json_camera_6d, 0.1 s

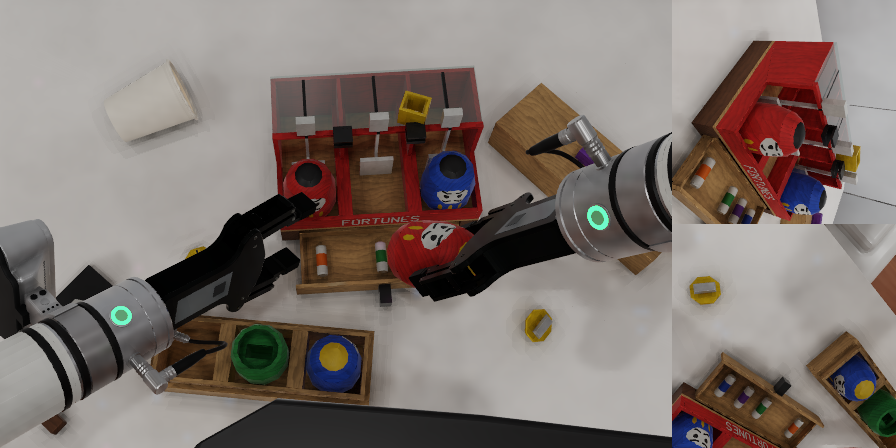R 87 25 566, -44 22 87, -67 57 -48, 52. L -39 10 621, 67 -37 64, 24 -71 -66, 57. Camera 764, 0 -36 -93
{"right": {"position": [0.087, 0.025, 0.566], "rotation": [0.601, 0.792, 0.108, -0.666, 0.572, -0.479], "gripper": 0.052}, "left": {"position": [-0.039, 0.010, 0.621], "rotation": [-0.699, -0.599, 0.390, 0.238, -0.710, -0.663], "gripper": 0.057}}

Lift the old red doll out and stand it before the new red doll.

{"right": {"position": [0.091, 0.024, 0.566], "rotation": [0.593, 0.799, 0.104, -0.675, 0.563, -0.478], "gripper": 0.010}, "left": {"position": [-0.033, 0.001, 0.638], "rotation": [-0.640, -0.751, 0.161, 0.582, -0.612, -0.536], "gripper": 0.056}}
